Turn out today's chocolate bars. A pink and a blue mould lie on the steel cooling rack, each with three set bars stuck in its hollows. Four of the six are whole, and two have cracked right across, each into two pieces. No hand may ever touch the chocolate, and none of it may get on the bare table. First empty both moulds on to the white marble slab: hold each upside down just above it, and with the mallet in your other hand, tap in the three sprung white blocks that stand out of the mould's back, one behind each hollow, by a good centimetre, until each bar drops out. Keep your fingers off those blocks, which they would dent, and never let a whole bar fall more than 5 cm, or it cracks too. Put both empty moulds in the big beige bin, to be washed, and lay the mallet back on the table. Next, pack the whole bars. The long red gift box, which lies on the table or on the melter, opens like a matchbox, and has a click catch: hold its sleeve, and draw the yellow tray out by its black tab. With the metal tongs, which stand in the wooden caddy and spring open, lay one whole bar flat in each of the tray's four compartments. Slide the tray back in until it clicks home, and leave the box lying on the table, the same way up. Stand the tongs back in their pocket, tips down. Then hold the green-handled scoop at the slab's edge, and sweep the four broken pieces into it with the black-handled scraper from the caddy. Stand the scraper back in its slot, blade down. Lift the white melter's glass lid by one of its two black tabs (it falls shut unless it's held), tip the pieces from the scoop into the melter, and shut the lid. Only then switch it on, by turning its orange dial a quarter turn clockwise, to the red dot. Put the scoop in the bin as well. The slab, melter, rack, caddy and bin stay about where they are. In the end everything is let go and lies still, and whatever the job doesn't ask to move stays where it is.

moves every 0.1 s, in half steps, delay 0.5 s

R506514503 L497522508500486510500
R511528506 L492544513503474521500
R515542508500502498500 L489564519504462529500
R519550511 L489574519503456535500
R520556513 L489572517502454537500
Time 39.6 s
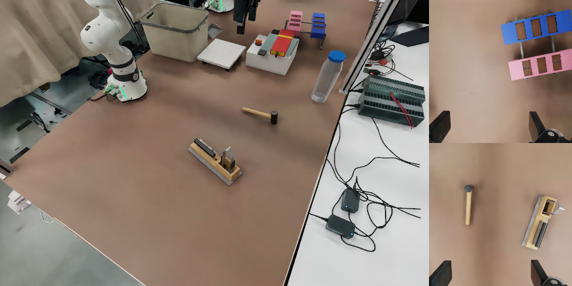C554 R522594422502600495457496410088e415549475 L639595652499600506454505411089e540548706

R520556517 L490566515502452537500
R521558520499506496500 L490560511503452535500
R521560520499506496500 L491556507503452535500
R520560517499506496500 L491554505503452535500
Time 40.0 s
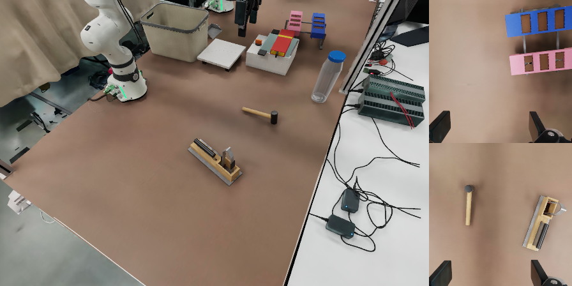C554 R523597422502600495458496410088e416549475 L638601655490599508464504407089e543549705

R518560517499506496500 L493554505503452535500
R518560515499506496500 L495552505503454535500
R518560515499506496500 L495550503502454537500
R518560517500506498500 L496548501502454537500
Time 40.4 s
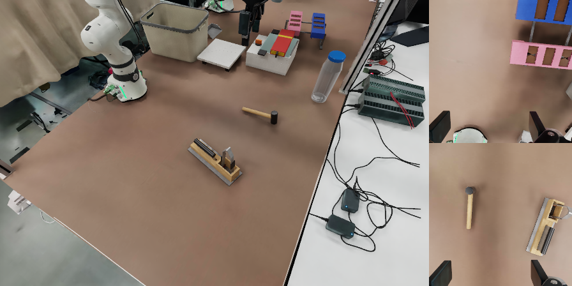C554 R526606424502600495457497410088e416549475 L636613658471596505486501401089e550552704

R518560517500506498500 L498548500505452535500
R518560515498506498500 L500546498505452535500
R518560515499506496500 L500544498505452535500
R518560515499506496500 L501542496504454537476
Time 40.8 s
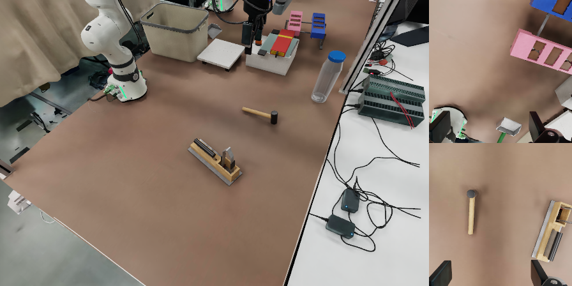C554 R529614425504600495456497410088e417549475 L634623660455589499508503400089e558556704

R518560515499506496500 L501542496502454537476
R518558515498506498461 L503542496502454537478
R518560513498506498461 L503542496505454535488
R518560513498506498464 L501542496504454537500
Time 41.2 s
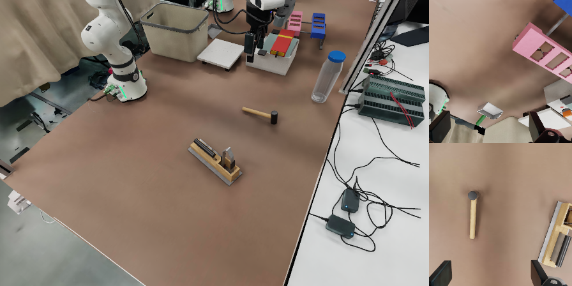C554 R532623427504600495455497410088e418550475 L634632661442580488530508405089e564561705

R518560513498504498474 L499540496504454537500
R518558513498504498484 L497540495504456539500
R518558513499504496494 L499540496506456539500
R518558513499506496500 L499542496508460542500
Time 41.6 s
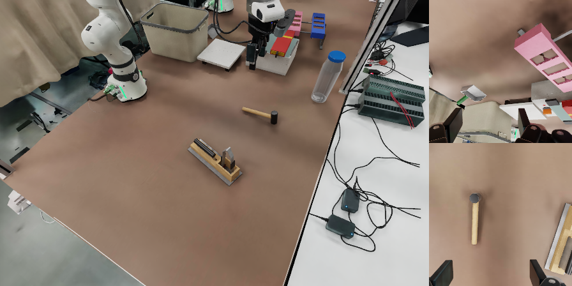C554 R535632429505600495454498411081e420551475 L634640661433570475549517414066e571566707

R518558513498506498500 L499542496509462544500
R518558513498506498500 L501542494509464546500
R520558513496506497500 L501542496509464546500
R522558514496506497500 L503542496509464548500
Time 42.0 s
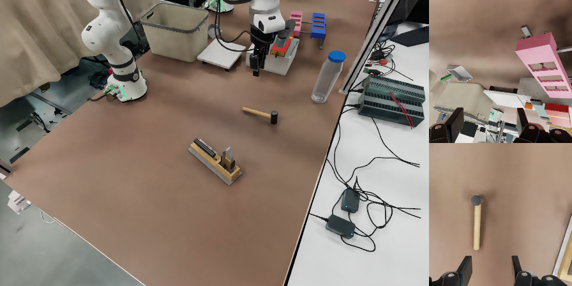C554 R538640431506600495454498411049e423552474 L635648661429558461563529428064e575571710

R520558513496506497500 L502542498509464548500
R520558511496504497500 L502542498509466548500
R519558511496504497500 L502540498509466548500
R519558509496504497500 L502540498509466548500
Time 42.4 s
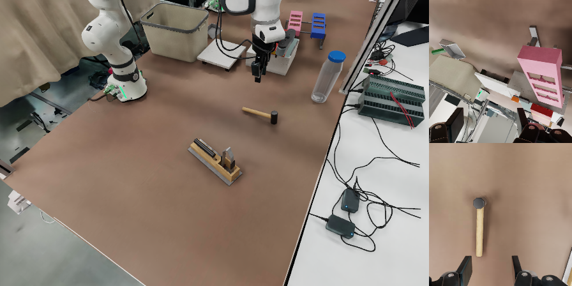C554 R541649432507600495453499412049e426554474 L635656661427546450568545442064e580576712

R519558509496506497500 L502540498509466548500
R519556509496506497500 L502540500509466548500
R520556511496506497500 L504540501509464546500
R520558511496504497500 L504540499509464546500
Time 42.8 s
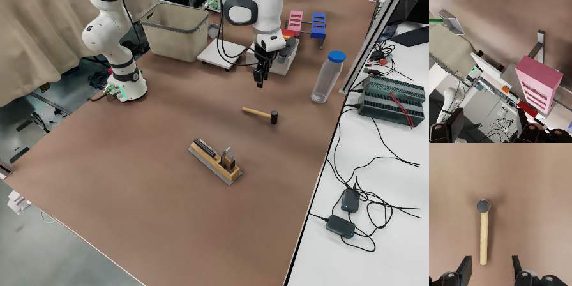C554 R544657435508600495452500412049e430556473 L636665661428532438565563457064e585583714

R519558509496504497500 L505542497509464546500
R519558509496504497500 L507544495511464544500
R519558507494506497500 L507546493511462544500
R519558507494506497500 L505544491513462545500
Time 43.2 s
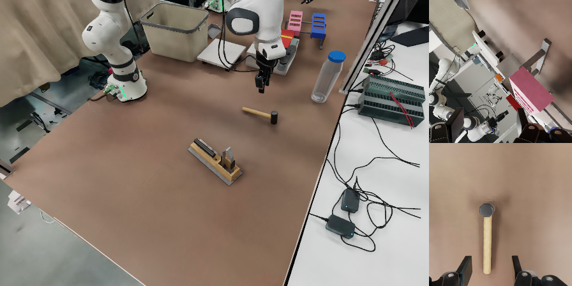C554 R547666436509599495451500413049e434559472 L636673661433519428554578470064e588589717

R519558505496504497500 L506542489513462547500
R516556502 L504536486514464543500
R514550498 L504528486512468538500
R513540496496504497500 L502520488509474532500
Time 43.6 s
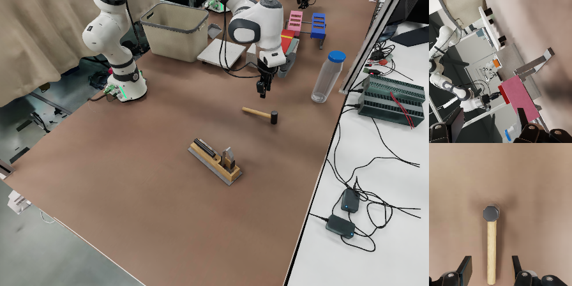C554 R550675438510599495450501413049e438563472 L636680661443508418539590481064e590593719

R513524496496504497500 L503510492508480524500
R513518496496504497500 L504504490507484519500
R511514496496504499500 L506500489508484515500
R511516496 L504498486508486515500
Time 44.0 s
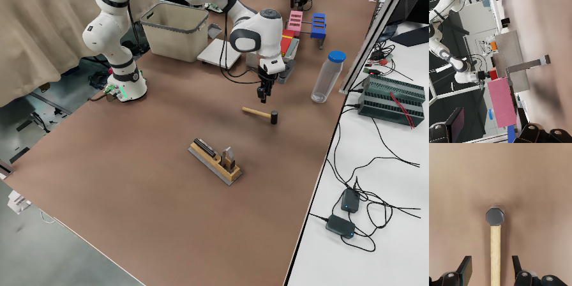C554 R552683439511599495449501414049e442566471 L636687660456501410521597491064e590594721

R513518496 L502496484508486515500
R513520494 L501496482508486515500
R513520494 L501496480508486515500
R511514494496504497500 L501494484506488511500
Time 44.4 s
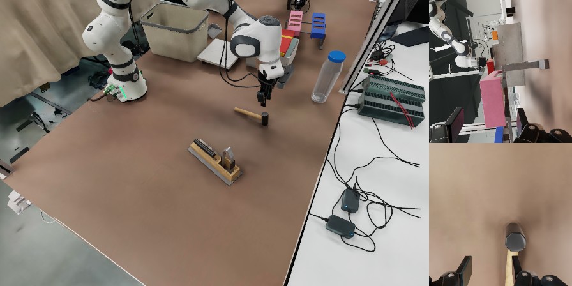C554 R553688440512599495449501414049e444568471 L635690659464498407510599495064e590594721

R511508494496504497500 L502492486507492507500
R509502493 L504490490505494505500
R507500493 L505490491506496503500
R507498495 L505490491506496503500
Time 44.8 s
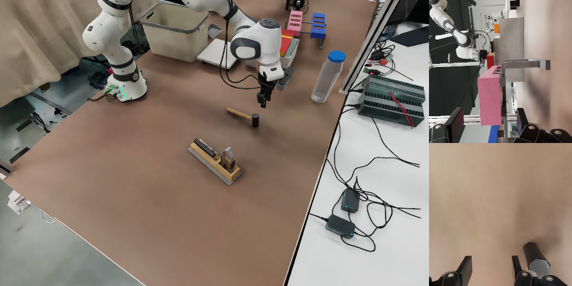C554 R553691440511599495449501414049e445569471 L635691658469497405503600496064e590594721

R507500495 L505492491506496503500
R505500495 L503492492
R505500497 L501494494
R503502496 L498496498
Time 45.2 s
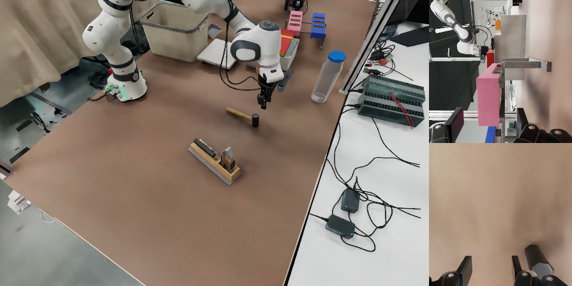C554 R554692440512599495448502414049e446570470 L635692657471497404500600497064e590593720

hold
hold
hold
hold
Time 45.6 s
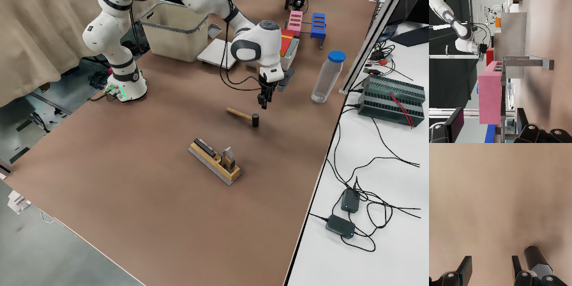C554 R554692439512599493447501415049e446570470 L636691656473499404499600499064e589591720

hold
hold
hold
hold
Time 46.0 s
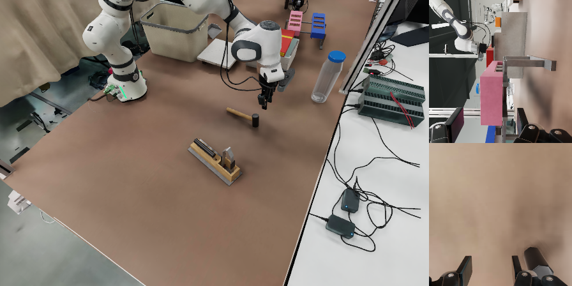C554 R555692439512599493447501415049e446571470 L635690656473499404499600500064e588590719

hold
R476490498500504500500 L495500479
R454480497500508500500 L488498460498502500500
R424478492500512500500 L482498447
R402478493500514502500 L479500442
R391478495500514502500 L479500450
R411480502502510500500 L485498467
R420490506502510500500 L488496476
R428498505502508500500 L489496480
R435506504502508500500 L489496480
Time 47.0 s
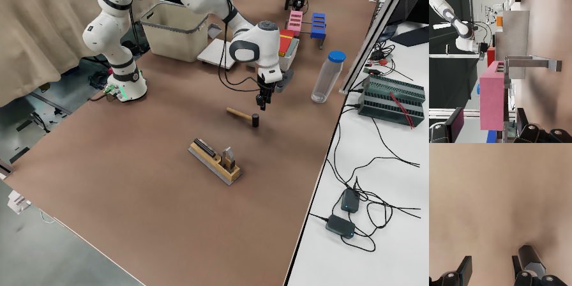C554 R552692437512599492444500417049e444569471 L634690651473498404498600499064e588590718

R441508503502508500500 L489496480
R449504504502506498500 L488496484
R461496506 L489496482
R469492507 L489496482
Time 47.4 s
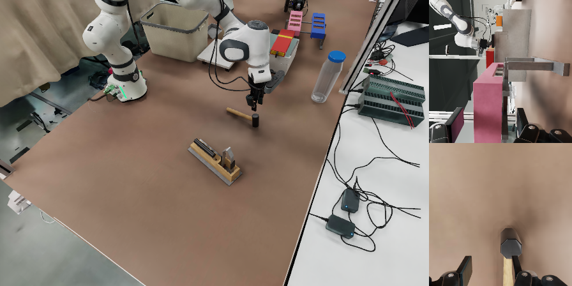C554 R542691435511599491440499420049e439564471 L633691645472498404498600498064e588590716

R474488508 L489496480
R477488506 L489496482
R479488507 L490496484
R479490507 L490496484
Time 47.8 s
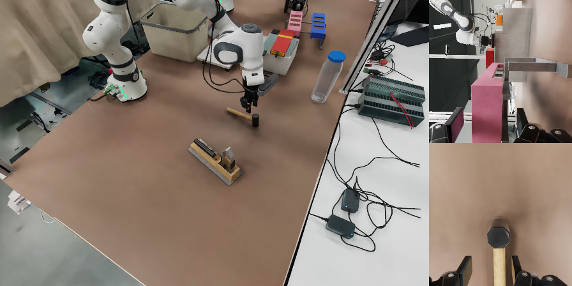C554 R537693435511599490437499422049e438562472 L632691643472498404498600499064e588589715

R481490507 L492496489
R487492506 L491496491
R493494507 L493496493501500496460
R499498506 L493496495501500496460
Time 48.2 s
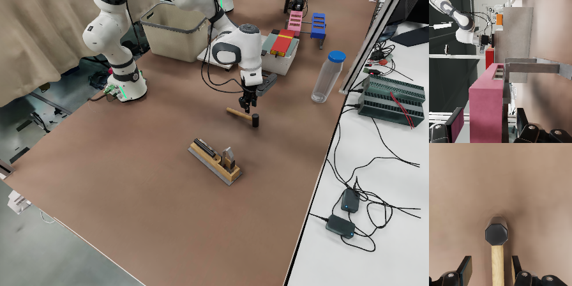C554 R536693435511599490437499422049e437562472 L631690641472498404497600499064e588589714

R503502505 L495496495501500496460
R506504503 L494498497501500496460
R506504501 L494498497501500496460
R504504499 L494500497503500496467
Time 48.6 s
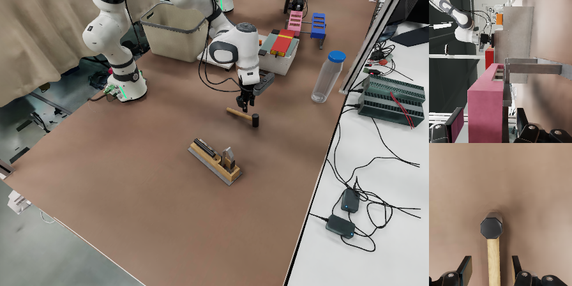C554 R533692435511599491436500423049e435560472 L631690639472498404497600499063e588589713

R504504499 L494502497500502498468
R504504499 L496502497500502498468
R504504499 L496504497
R504504499
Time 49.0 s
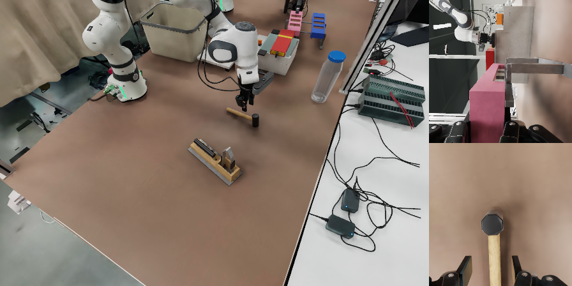C554 R533692436511599491437500423049e434559472 L631690639472498404498600499033e587588713

R504504499
R504504499
R504502499
R504502499
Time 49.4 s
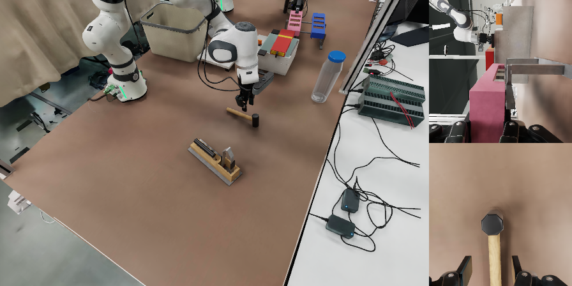C554 R533692436511599491436500423049e434559472 L630690639473498404499600499033e587587713

R504500499
R504500499
R504498499
hold
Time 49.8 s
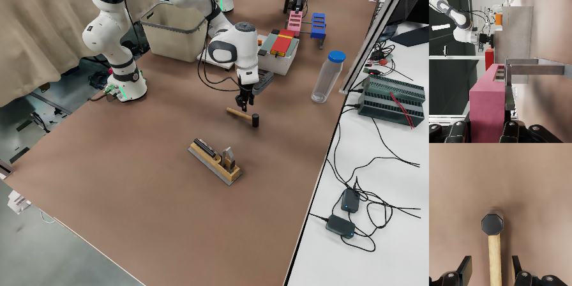C554 R533692436511599491436500423049e434560472 L630690639472499404499600499033e587587713

hold
hold
hold
hold
R502522498 L500482502
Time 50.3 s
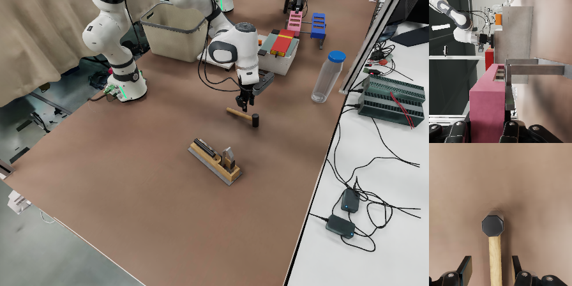C554 R533692435511599491436501423049e435560472 L630690639472499404499600499033e587587713

R507544495500498502500 L500462502
R509558493 L498432502501502496490
R511562492 L497404504499504492490
R512552490 L495396503497502491490
R512546490 L487384508495504481490
R512540488 L476380510494506471490
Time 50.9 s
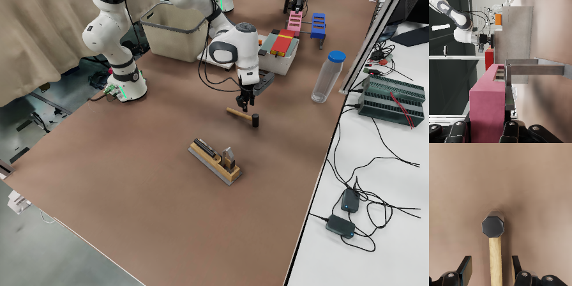C554 R533693435511599491436500423049e435561472 L630690639472499404500600499033e587587713

R510530489 L474396512494506473490
R508530489 L466398511493506467490
R506528489 L458400512490508460490
R506524489 L448402508489508454490
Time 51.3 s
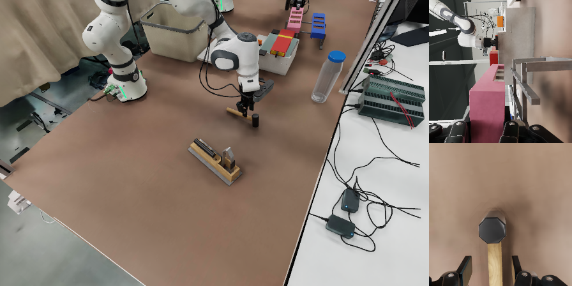C554 R534701435510599492436500423049e440565470 L630683639470501405505600500033e584582713

R506520489 L443402503489510452490
R504512490 L440406497490510450490
R504508490 L437410490490510448490
R501502492498496498460 L436416482490510448490
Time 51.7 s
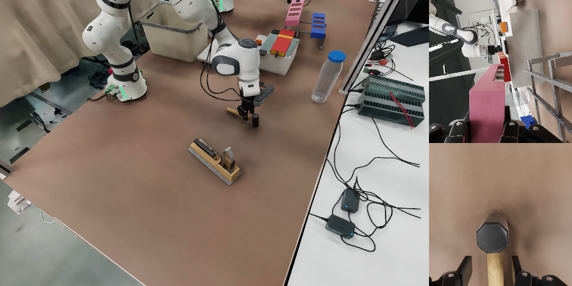C554 R535707435510599492436500423049e443568469 L628671639466505406521598498033e577573713

R501500492498496498460 L435420476490510448490
R501480492498498498460 L434424467490510448490
R501460494498498498464 L435426462490510448490
R495432505498488498473 L436430456490510448490
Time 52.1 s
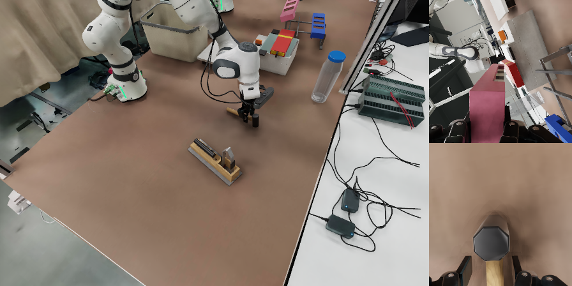C554 R535710435510599492436500423049e444570469 L621661639461511408544589492033e569564713

R485410516498476498480 L437434452490510448490
R481420517500478500480 L453446464491506464490
R460426538500472502480 L457448463491506466490
R445436556500466502490 L462450460489504466490
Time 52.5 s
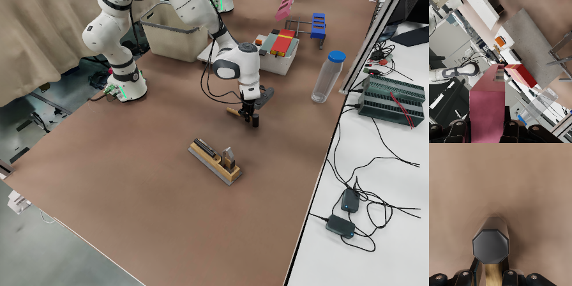C554 R536709434511599492437500422023e444569468 L613653635459519411566574485033e558555712

R432442574502460502490 L461452451487504464490
R426442584500458500490 L458450443488504462490
R424444583500458500490 L459450439488504462490
R424444583500458498490 L459450439486504461490
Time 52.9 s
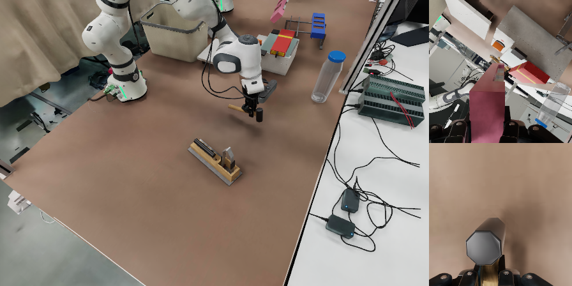C554 R539701435515599492444501417019e441566469 L605648629458527414580556478033e547550711

R426446582499458496490 L461450439486504463490
R429448580499458496490 L463452442486504463490
R429450580499460494490 L463456440487504464490
R429452578499460494490 L463458440487504464490
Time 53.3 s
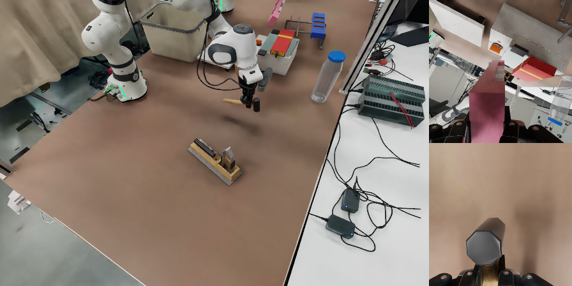C554 R535695444516599495461502408019e434560471 L600646622458533415588539472033e540547711

R429452576497460493490 L463462438483504465490
R430452574497460493490 L462462435481504467490
R432452574497458493490 L462466435477504468490
R432450572497458493490 L462468435473504467490
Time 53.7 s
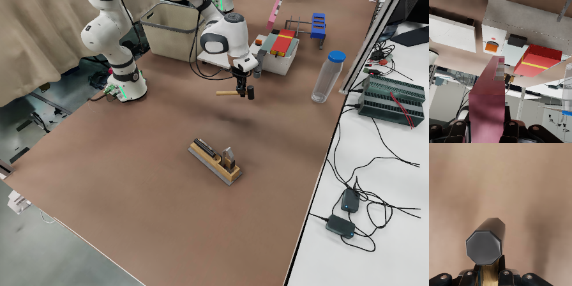C554 R529689455517599499479503402019e427554474 L594643615460538417592522466033e533545710

R432450570495458493490 L462472435470504469490
R432450570495458495490 L463474438470506469490
R430450572495458495490 L463476438470506469490
R430450574497456495490 L464480436470506469490
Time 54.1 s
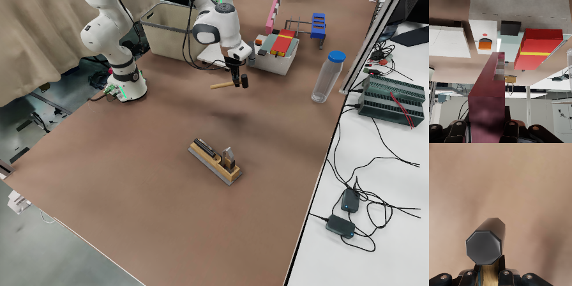C554 R522684469519598505502505400019e418549480 L588641604464542417592500460033e527544710

R429450576496456497490 L464484436468506469490
R429448576496456497490 L461490437468506469490
R431448576496456497490 L463496440468506469490
R431450576499456496490 L463500442468506469490
